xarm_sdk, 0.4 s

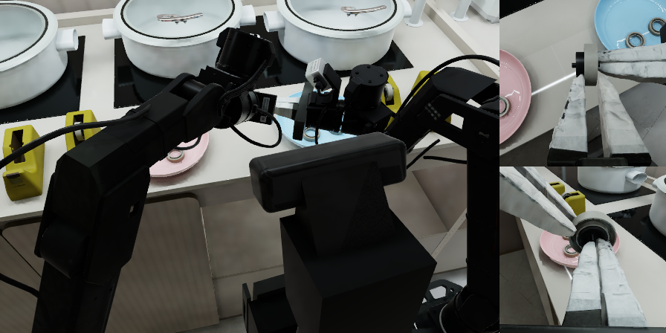R 401 -79 173, 52 85 0, 85 -52 -1, 4. L 390 -52 190, 67 -41 -62, -52 -85 -1, 10. Camera -124 101 658, 61 -18 -77, -28 -96 0
right.set_servo_cartesian([401.2, -79.4, 172.6, -96.6, -89.7, -24.8])
right.set_gripper_position(31)
left.set_servo_cartesian([389.8, -52.0, 189.6, -179.5, -51.8, -31.7])
left.set_gripper_position(88)

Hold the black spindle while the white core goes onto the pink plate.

right.set_servo_cartesian([400.9, -78.8, 173.3, -81.5, -89.8, -39.9])
right.set_gripper_position(0)
left.set_servo_cartesian([403.1, -31.0, 190.7, -179.5, -51.7, -31.7])
left.set_gripper_position(0)
